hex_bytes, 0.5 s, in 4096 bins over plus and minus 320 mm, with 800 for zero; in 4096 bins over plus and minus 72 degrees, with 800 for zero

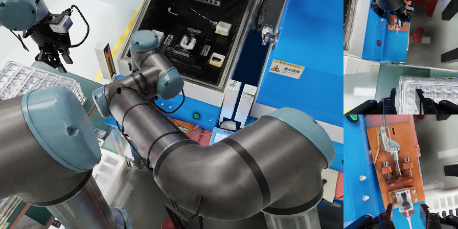R -86 878 573, -5 99 -9, -51 -11 -85, 47. L -316 684 619, 16 99 -6, -30 -1 -95, 34. Camera 937, 0 84 54, 100 0 0

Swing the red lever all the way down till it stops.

9B47EF7568B983044175A9FF78FABD7F785C8009D5
